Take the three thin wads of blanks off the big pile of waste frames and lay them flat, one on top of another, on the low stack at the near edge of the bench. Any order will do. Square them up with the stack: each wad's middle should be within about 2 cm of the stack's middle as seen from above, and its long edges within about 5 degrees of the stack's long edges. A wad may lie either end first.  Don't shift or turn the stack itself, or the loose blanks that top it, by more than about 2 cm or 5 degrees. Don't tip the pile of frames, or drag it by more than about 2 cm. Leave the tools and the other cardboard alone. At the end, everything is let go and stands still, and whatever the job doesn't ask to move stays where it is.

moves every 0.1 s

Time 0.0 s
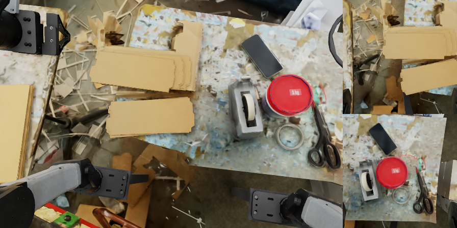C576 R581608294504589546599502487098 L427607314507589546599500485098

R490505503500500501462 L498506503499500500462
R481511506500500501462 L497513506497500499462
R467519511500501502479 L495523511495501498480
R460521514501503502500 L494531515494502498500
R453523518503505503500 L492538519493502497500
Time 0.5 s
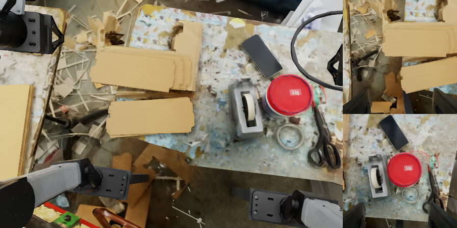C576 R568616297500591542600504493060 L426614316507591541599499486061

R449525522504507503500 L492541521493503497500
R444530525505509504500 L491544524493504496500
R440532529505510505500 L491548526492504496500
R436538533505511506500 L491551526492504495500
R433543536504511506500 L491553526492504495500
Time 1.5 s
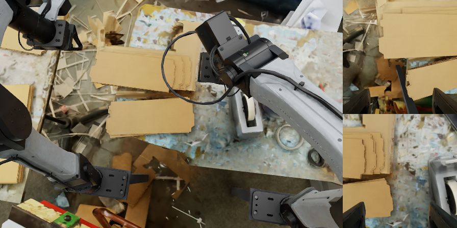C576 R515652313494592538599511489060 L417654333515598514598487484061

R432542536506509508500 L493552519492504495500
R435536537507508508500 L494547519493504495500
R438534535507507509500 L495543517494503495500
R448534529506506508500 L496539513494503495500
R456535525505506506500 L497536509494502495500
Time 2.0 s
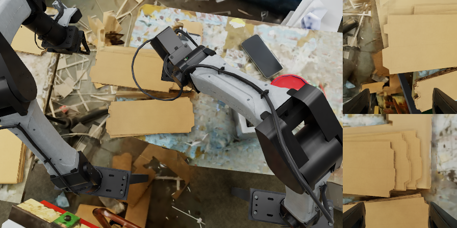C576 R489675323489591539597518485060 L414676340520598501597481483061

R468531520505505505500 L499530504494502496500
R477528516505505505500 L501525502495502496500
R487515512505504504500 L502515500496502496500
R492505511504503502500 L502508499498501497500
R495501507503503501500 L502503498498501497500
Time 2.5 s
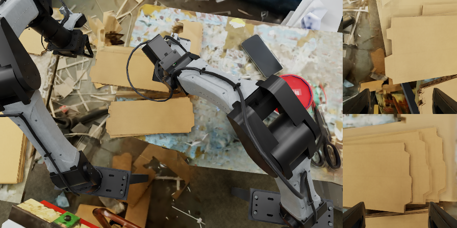C576 R483684326486590541596523483060 L413683342521598497596479483061

R497502505502502500500 L502502497498501497500
R497502505 L503502497498501497500
R497502504 L503502497498501497500
R498501504 L503502496498500497500
R498499503 L502502495497500498500
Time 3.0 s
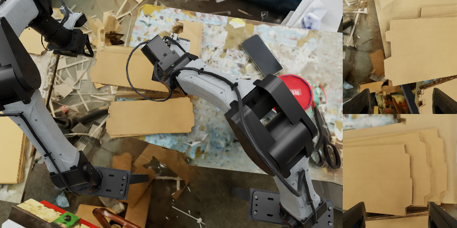C576 R482684327487590542596523482060 L413684342522597497596478482061

R499498502 L502501495
L501500497
L501500498
hold
hold
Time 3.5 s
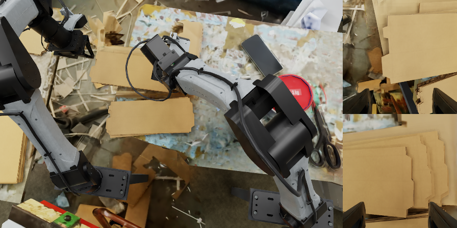C576 R482684328487589543596523482060 L414684341523597495596476483061

hold
R498506505 L501507497
R497512510 L502514494
R496524518 L504528490
R497531520 L505535489
R498526516 L503529494
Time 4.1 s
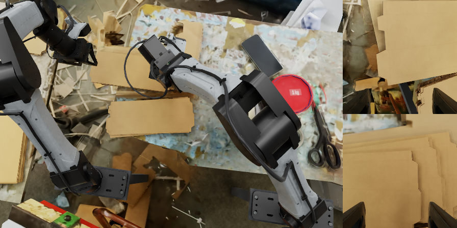C576 R479692331487589543596523481060 L415691337524597492595475484061

R501522514 L501527499503500501500
R501516513 L500524502504500501500
R499514514 L501523501504500501500
R499515511 L502522499
R501513508 L502518500
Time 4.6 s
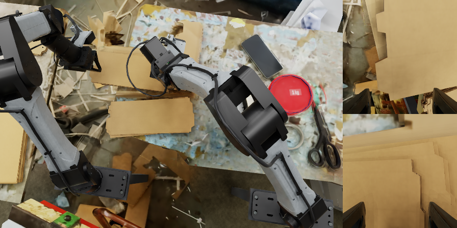C576 R479699335488589544595523481060 L415699335523597494596476483061

R501512506 L501515501
R501510505 L501513502
R501509505 L501513500
R502510505 L501513499
R502510504 L502514498
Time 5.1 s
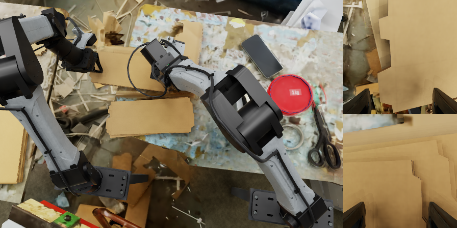C576 R479702336488589544595523481060 L415702336523597495596476483061

R502509504 L502512498
R503507503 L502509498
R503507502 L501506499
R504507502 L501504499
R504507501 L501504498
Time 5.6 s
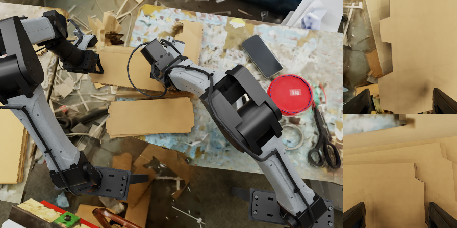C576 R478703337487589545595523481060 L415704336523597496596477483061

R504507501 L501504498
R504506501 L501502499
R504506500
R504506500
R504506499
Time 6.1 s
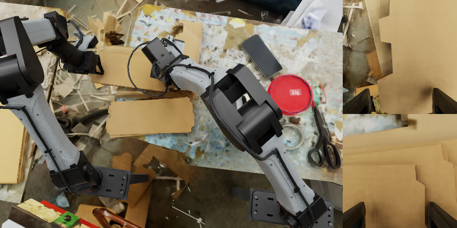C576 R478703337486589544595524483060 L415705336523597496596477483061

R504506499
R504506499
R504506498
R496505499500501501500 L504500498499500499500
R487504500502500503500 L508500496498500498500
R480503501503500505500 L511499494497500497500
R475502501504500506500 L513499494497500497500
R473501501504500507500 L514499493497500497500
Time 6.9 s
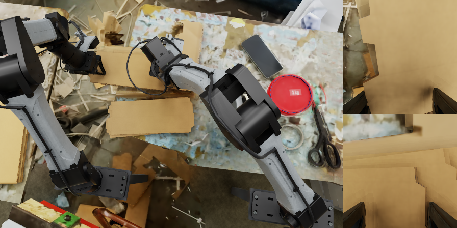C576 R477703339486587546595525483060 L417705335525597496595475483061

R474502498503500507500 L511498493497500498500
R473500496502499508500 L512498493497501497500
R470498495502498509500 L514497493497501497500
R468497495502498509500 L515497492497501497500
R465496495502497510500 L516497492497501497500
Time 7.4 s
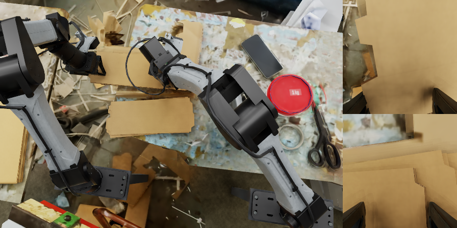C576 R477703341487586549595524482060 L417705335524597495596475484061

R463495494502497511500 L517497492497502496500
R461493492502496512500 L519495492496502496500
R461493491502496512500 L519495492497502496500
R462493491502496512500 L518495492497502496500
R462493491502496512500 L518495492497502495500
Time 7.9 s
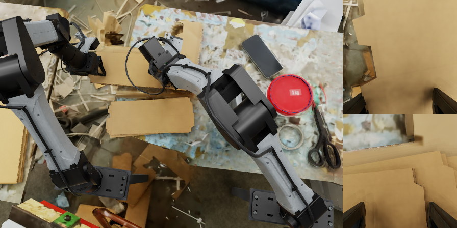C576 R477703341488586550595524481060 L417706335524597495596476485061

R462493491501496512500 L518494492497503495500
R462493491501495512500 L518494492497503495500
R462494491501495512500 L518494492497502495500
R462493491501495512500 L518494493497502495500
R462493491501495512500 L518494493497502495500
R458479494502495513500 L521489491496502495500
R454465498503495514500 L524483490496502494500
R453461499503495514500 L525482489496503494500
R455447501504494516500 L524476489496503492500
R456434504506494518500 L523471492496503492500
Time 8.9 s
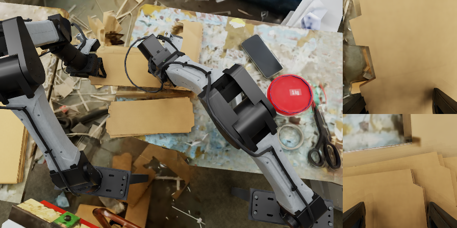C576 R477702341490587548595522480060 L417705332523597492596476486061

R455436504507494519500 L522473495498503492500
R453436504507494519500 L520475499500503492500
R451436504508493519500 L519479503501502492500
R451436504508493519500 L518481505502502493500
R451436503509493519500 L518481506502502493500
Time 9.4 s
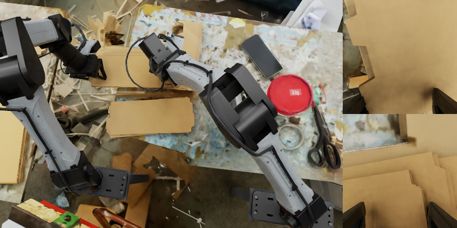C576 R478702341490588546595521479060 L418703330524596488596475487061

R450436504509493519500 L518481506503502493500
R450436504509493519500 L518481507503502493500
R450437503509493519500 L518482507503502493500
R450437503509493519500 L518482507503502493500
R450437503509493519500 L518482507503502493500
R450437503509493519500 L518482507503502493500
R450437503509493519500 L518482507503502493500
R450437503509493519500 L518482507503502493500
R500500500500500500500 L500500500500500500500
hold
R498498500
R493494498
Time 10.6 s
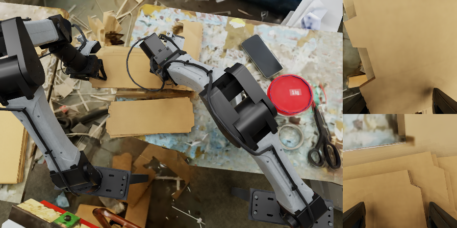C576 R479703341491588546595521479060 L418703329524596488596474487061

R493494498 L500499502
R494494499 L500499502
R489491500502495504500 L504498502502498499500
R483489500502492506500 L507498502504496499500
R480487500503490507500 L509498502505494498500
R480487499503491508500 L508495505505495498500
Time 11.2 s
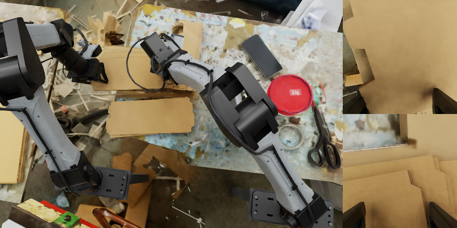C576 R479703342489588546596521483060 L419706327524596488596475491061

R477486498503491509500 L508489510507496498500
R475484497502490510500 L509488511507497497500
R472482497502489511500 L511488510508497497500
R470481497502489513500 L512488511508496497500
R467480497503488514500 L513488511508496496500
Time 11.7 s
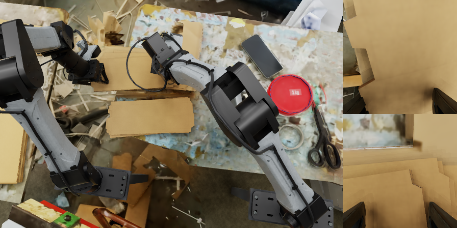C576 R478703342487588546597521488060 L419706326524597491597476495061

R465479496503489514500 L514488512508497496500
R466479496503490514500 L514488512507499495500
R466479495502491513500 L514487513507500495500
R467479495502492513500 L514487512506501495500
R467479495502492513500 L514487512506501495500
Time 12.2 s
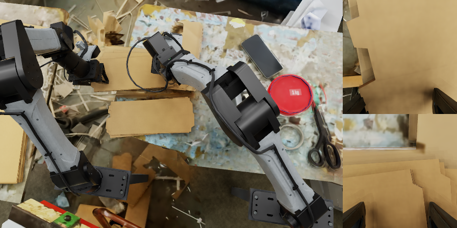C576 R478703343485587547597521491060 L419706326523597493597477498061

R467479495501492513500 L514487512506501495500
R467479495501492513500 L514487512506501495500
R467479495501492513500 L514487512506501495500
R467479495502493513500 L514487512506501495500
R467479495502493513500 L514487512506502495500
R462470496502493514500 L516483512506502494500
R456462497502492514500 L519480511506502494500
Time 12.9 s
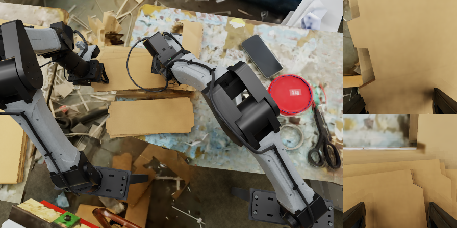C576 R478703343485587546597521491060 L419706327523597493597477498061

R456454498503492515500 L519477511506502494500
R457446499503492516500 L518474510506502493500
R458440499504492517500 L518474507505502493500
R457441499504492517500 L518478505503502492500
R457441501506492517500 L519482505503502492500
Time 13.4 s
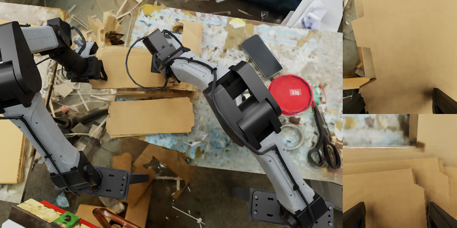C576 R478701342485588544597521491060 L419702328522597495597477498061

R458436502506492518500 L518482505503502492500
R458439502506492517500 L518482506503502492500
R458441502506492517500 L518482506503502492500
R461439489507491517500 L522477495504501492500
R461441489507491517500 L521477495505501493500
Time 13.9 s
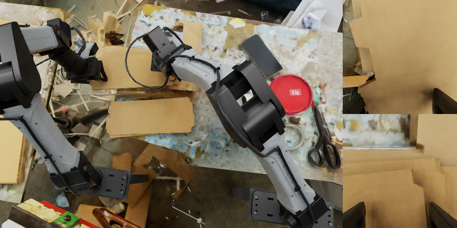C576 R479697341484589544597522491060 L420701326523597494597477498061

R465438477507491517500 L525473484505501493500
R466443469508491517500 L526477478505500493500
R469451458507490517500 L529481468504500493500
R467456459507490517500 L527485470505499494500
R466461461508490518500 L526489474507499494500
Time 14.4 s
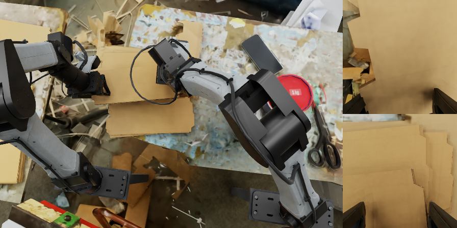C576 R483692328482589543597522495060 L425696310524597493597476501061

R466464462509491519500 L526492477508498494500
R467467459508491519500 L527495476508498494500
R466470461508491519500 L526499478508498494500
R463472468509492520500 L524501483509498494500
R461472474509492521500 L521502489509498494500
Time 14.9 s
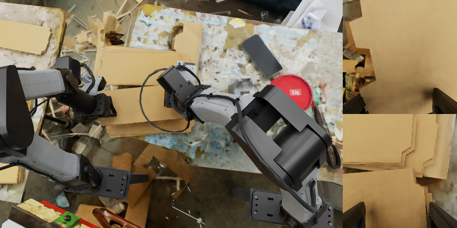C576 R488696311481589542598521499060 L431698293523597493597477504061

R459470480509493521500 L519501496510498494500
R457468487509493521500 L517502504510499494500
R455467493509494521500 L516503509510499494500
R454467496509493522500 L514503512510499493500
R453467496508493522500 L514502512509499493500
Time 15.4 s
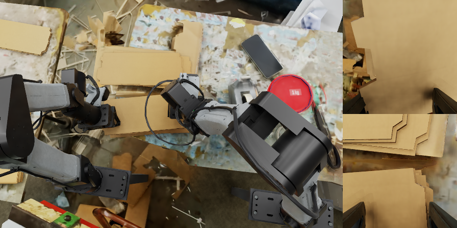C576 R490700305481588543598521500060 L433701287523597495597477505061

R453468495507493521500 L514502511508499493500
R453469495507493521500 L514502511508499493500
R454470494506493521500 L514503510507500493500
R454472493506493521500 L514503509507500493500
R453471495505493520500 L514501511507500493500
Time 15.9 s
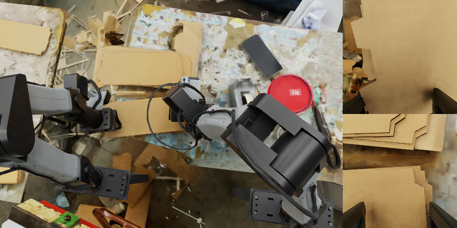C576 R491701303480587545597522501060 L433704285522597496597478505061

R453469497505493520500 L513499512507500493500
R453469498505493520500 L513497514507500492500
R453469498505493520500 L513497514506500492500
R453469497505493520500 L513496514506500492500
R453469497505493520500 L513496514506500492500
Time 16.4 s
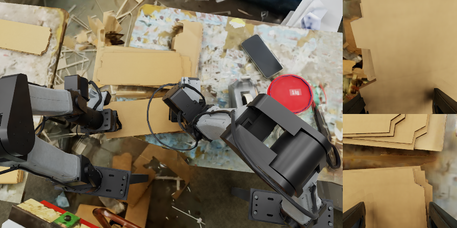C576 R491701304480587545597522501060 L433704285522597497597478505061

R453469497504493520500 L513496514506500492500
R453469497504493520500 L513496514506500492500
R453469497504492520500 L513496513506500492500
R456477496504493518500 L513500514506500493500
R458486495503493517500 L512503515506500493500
R462493495502493515500 L511506517506500494500
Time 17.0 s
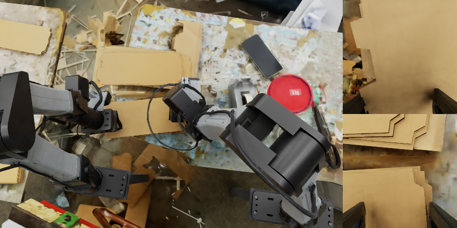C576 R491702304480587546597522501060 L433705285522597496597478506061

R465497495501493514500 L510505519506500494500
R467497494501494514500 L509503521506500495500
R468495495501494513500 L508501523507500495500
R469494495501494513500 L507500524508500495500
R470493496501494512500 L507500522508500495500
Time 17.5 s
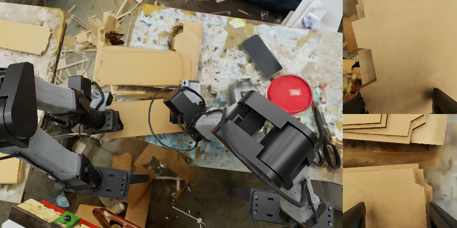C576 R491707303480587545598522501060 L434708285522597495597478506061

R471494497501494512500 L507500522508500496500
R472494498500494511500 L507500522507500496500
R473495498500494511500 L507500522507500496500
R473493499500494511500 L506499521507500496500
R472490500501494511500 L506498519507499496500
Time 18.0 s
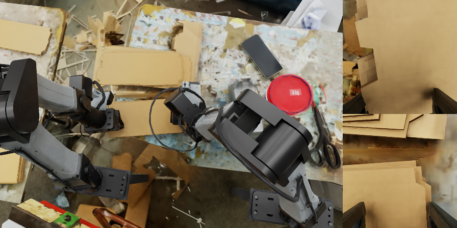C576 R491709303481588544598521501060 L434709287522597496597478505061

R472490500501494511500 L506498519507499496500
R472489500501495512500 L506497518507499496500
R472489500501495512500 L506497518506500496500
R472489500501495512500 L506497517506500496500
R472489500501495512500 L506497517506500496500
R472489500501495512500 L506497517506500496500
R472489500500495512500 L506497517506500496500
R485490500499495510500 L503497512506500496500
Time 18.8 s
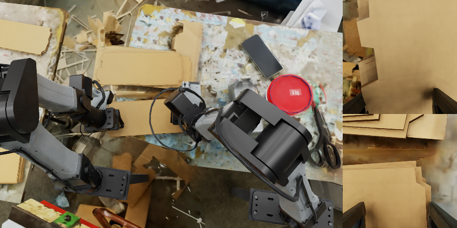C576 R491709303481588544598521501060 L434709287522597497597478505061

R498491500498495508500 L500498508506500496500
R508492500498496506500 L494498505506499497500
R516493497497496503500 L489497502505500498500
R521494496497498500500 L481497504505500500500
R523495495497499498500 L475497506505501502500
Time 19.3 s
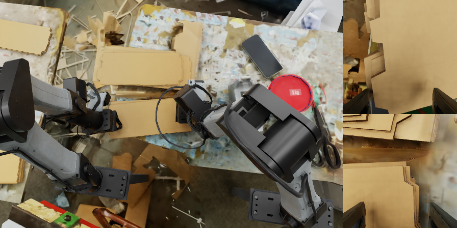C576 R495710303475588540597525503060 L432709286526597499596474507061

R516483498 L476487510504502503500
R509472501 L481476514503504503500
R502460511501500500500 L482465531503505503500
R499455518501502500500 L482460541502505503500
R493455529500503499500 L482462551500504503500
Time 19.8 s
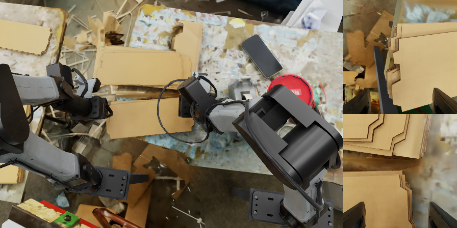C576 R496701308475588540597526502060 L426699299525597504597475502061

R489455536500503499500 L483465555498504502500
R487460539499503498500 L485471557496504502500
R489466538498503497500 L487477558495504501500
R491477533496503496500 L489481553494504501500
R493490528494503494500 L489483550495504502500
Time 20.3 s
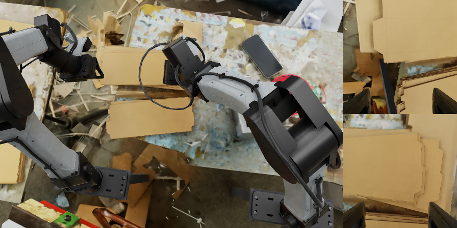C576 R487684327473584546595530501060 L421689325525597504597475499061

R498499519492503494500 L490487540495503502500
R500501514493503494500 L492491531496503502500
R505501504494503495500 L493495513496502502500
R507503498495502496500 L494498502496502502500
R509504495496502496500 L494499496497501502500
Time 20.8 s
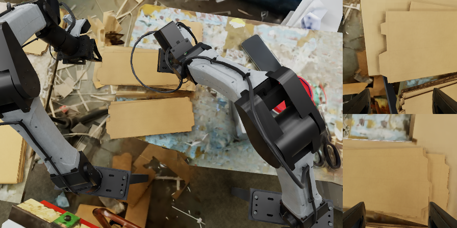C576 R484682334476587543596527498060 L420685338526597501597474497061

R508503496497502497500 L494500499498501502500
R506502498498502498500 L493500502500501503500
R506501499 L493500504501501503500
R505500499 L493500504501501503500
R504499500 L493500503
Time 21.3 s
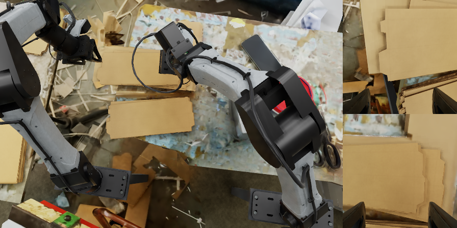C576 R485683333478589541597525497060 L420685337525597499597475496061

R502499501 L494501501
R501498501 L496501499
R500498502 L498501499
R500498501
R500498501
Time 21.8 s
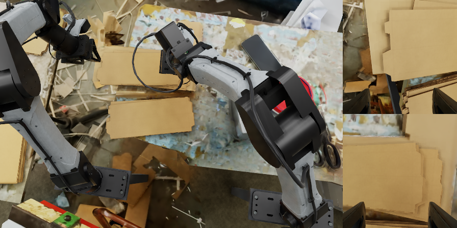C576 R486683333479589541597525496060 L419685338524597499597476496061

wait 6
R499505506 L502507498
R499512511 L504514496
R499525519 L506526494
R499536522500500499500 L507533494
R499534517 L506528497
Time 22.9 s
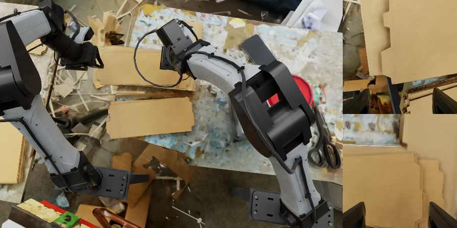C576 R486690339480589542597524493060 L420693334524597497597476496061

R498531513 L506524501502500500500
R496523511501498500500 L505520505
R495520513 L504519505
R497520511 L505519502
R498518508 L505515502
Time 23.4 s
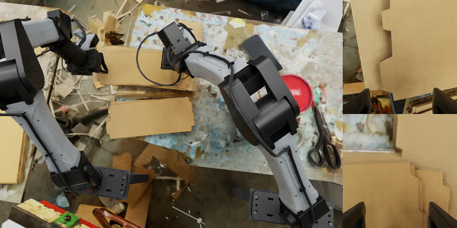C576 R486698343481589542597524493060 L421701334524597498597476495061

R498516505 L504511503
R497514503500498500500 L504509503
R497514502 L504509502
R497515502 L504510500
R498515501 L504510500499500500500
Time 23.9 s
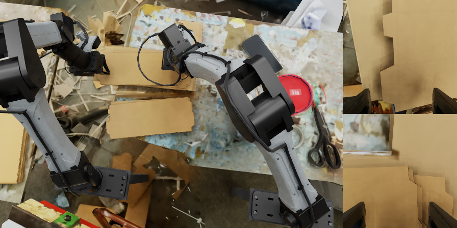C576 R486702344481589542597524492060 L421704334524597499597476495061

R498515501 L504509500
R498511501 L504506501
R498508501 L503502503
R498506501 L502500504
R498506501 L502500504
R499506501 L502500504
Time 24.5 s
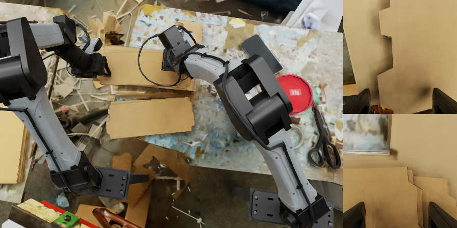C576 R486703344481589542597524492060 L421706333524597497597476495061

R499506500 L502500503
R499507500 L501500502
R499505499
R499504499
R500504497
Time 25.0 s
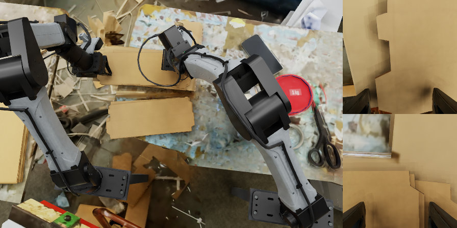C576 R485704345481588542597524494060 L422706334524597498597476495061

R500504497
R500504497
R501504497
R501504497
R501503497
R501503498
R501503498
R501503498
R501503498
R501503498
R501503498
R501503498
R501503498
R501503498
R501503498
R494502498500500501500 L503500500500500499500
R486501498501500502500 L507499500
R480500498502499504500 L510499500500500498500
R477500499503499505500 L513499499500500497500
R473499498503499506500 L512499499500500497500
R473499498503499506500 L510499499500500496500
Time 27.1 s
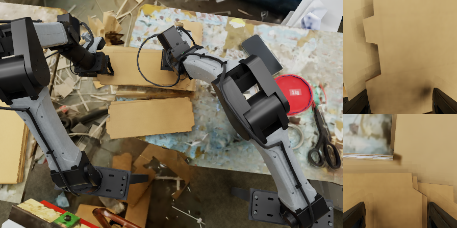C576 R484704346481588544597524494060 L424706334524597498597476494061

R471498497503498507500 L509499498500500496500
R470497496502497507500 L510499498500499496500
R468496495502497507500 L511499498500500496500
R467494495502497508500 L512499498500500496500
R465493494502496509500 L513499498500500495500
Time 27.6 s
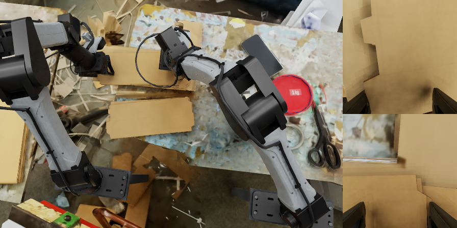C576 R483704346482587546597524493060 L424706334524597498597476495061

R464493494502496509500 L514499498500500495500
R465493494502496509500 L514499498500500495500
R465493494501495509500 L514499497500501495500
R465493493501495509500 L514499497500501495500
R465493493501495509500 L514499497500501495500
